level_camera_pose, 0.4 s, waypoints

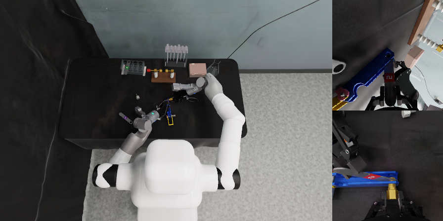R 62 1222 507, -71 70 -10, -14 0 99, 21. L 26 1169 441, 55 54 64, -11 -71 69, 22. Camera 1245, 1 94 33, 100 -1 0
R515806377429570490486500599021 L506792360555554564489429569022

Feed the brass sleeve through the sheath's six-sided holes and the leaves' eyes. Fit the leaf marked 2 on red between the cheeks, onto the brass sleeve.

R515806377430570490486500599000 L507792360555554564489429570035
